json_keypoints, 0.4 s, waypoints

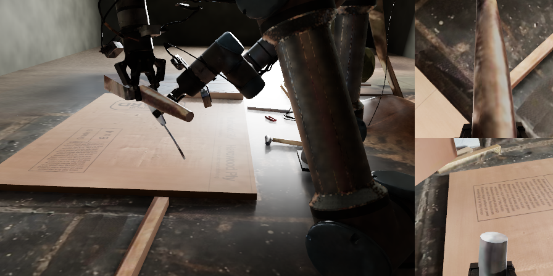R 546 -145 232, 72 1 -69, -8 -99 -10, 28. L 539 5 320, -17 18 -97, 69 73 2, 44. Camera 276 890 536, 11 -93 -34, -99 -12 1
{"right": {"points": [459.8, -146.4, 315.1, 548.1, -121.4, 234.1, 544.3, -168.9, 229.5]}, "left": {"points": [559.4, -17.1, 436.4, 561.0, 28.4, 320.8, 517.0, -18.2, 319.7]}}

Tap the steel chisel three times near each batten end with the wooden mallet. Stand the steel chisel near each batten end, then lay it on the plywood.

{"right": {"points": [512.8, -300.9, 325.0, 558.9, -302.6, 213.8, 550.0, -320.9, 212.2]}, "left": {"points": [610.6, -102.8, 387.1, 586.1, -80.5, 271.1, 577.6, -102.6, 271.1]}}
